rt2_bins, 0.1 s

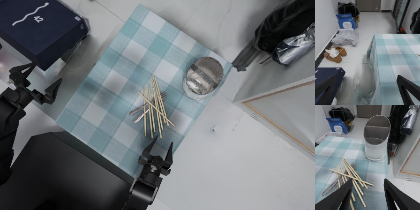R 452 -226 168, 93 13 -34, 13 -99 0, 49. L 441 220 176, 93 -2 -37, -2 -100 0, 99. Camera 486 -180 936, 8 5 -100, 53 -85 0

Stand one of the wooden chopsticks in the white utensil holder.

0 132 125 121 124 136 154 190 128 128 128 128 128 128 2
